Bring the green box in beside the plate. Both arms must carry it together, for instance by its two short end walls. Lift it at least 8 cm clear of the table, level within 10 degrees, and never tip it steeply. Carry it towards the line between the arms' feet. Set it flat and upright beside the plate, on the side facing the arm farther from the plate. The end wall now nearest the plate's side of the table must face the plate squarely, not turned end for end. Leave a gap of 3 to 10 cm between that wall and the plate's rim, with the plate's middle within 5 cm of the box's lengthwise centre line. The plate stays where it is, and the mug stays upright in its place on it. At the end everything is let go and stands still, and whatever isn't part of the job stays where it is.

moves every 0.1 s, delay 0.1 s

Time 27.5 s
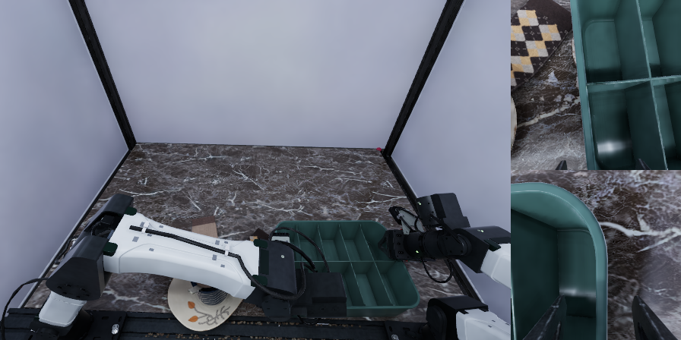C541 R590646338488585551599515499046 L518641313515583554599488492048

R501497494497500500500 L494497518502491499500
R502497494496500500500 L494497518502491498500
R501499493495500500500 L494498518502491498500
R500499493496499500500 L493499518502491499500
R500500492496499499500 L493499519502491499500
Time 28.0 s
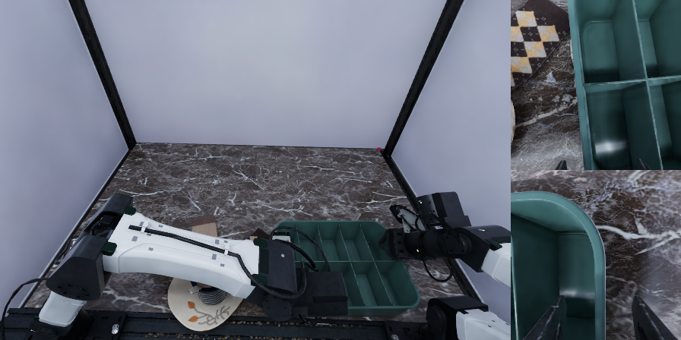C541 R591645339488584553599515499046 L519641313515583554599487492048

R500500492496499499500 L493499517502492499500
R500501492495499499500 L495499515502493499500
R501501494496500500500 L497499512502495499500
R501501495 L498499507502497500500
R500502497 L500499503
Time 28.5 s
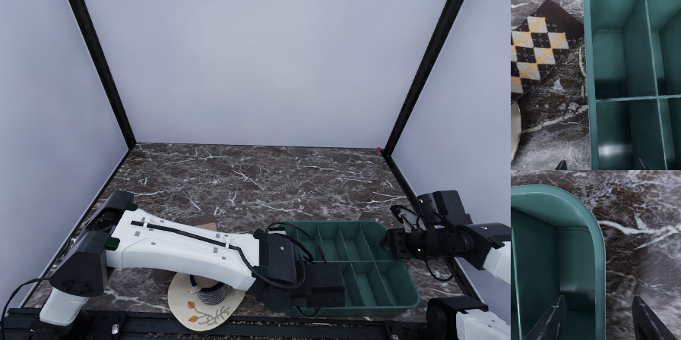C541 R591645337488586550599514499046 L517641317512582555599486499048

R500501498
hold
hold
hold
L500502499
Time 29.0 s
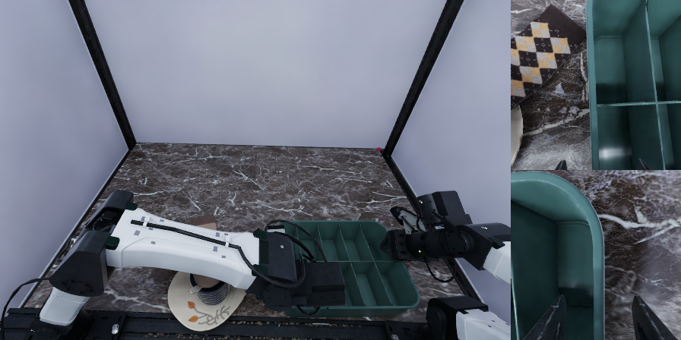C541 R591645336488587549599514498046 L518640317512582556599486499048

L500502499
L500502499
L500502500
L500502500
L500502500
L500502499
L500502499
L500503500
L500502500
L500502500
R500490497 L499495496
R502480494 L498487493
R503463489 L497474489
R504450485 L495464484
R502446483497499500524 L494458481500500500523
R501449482495499500524 L491458481500500501523
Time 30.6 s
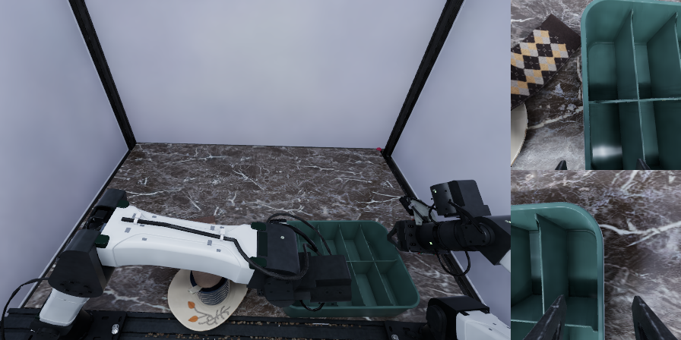C541 R592629336489583555599515498055 L519629314515582556599484498057

R500460483492499500539 L489464486501500503538
R500469484491499500525 L488471490501499504524
R500486486491499500515 L489486494501499505515
R500497487492499500500 L490499495501499506500
R499504489494499500500 L491505496501499506500
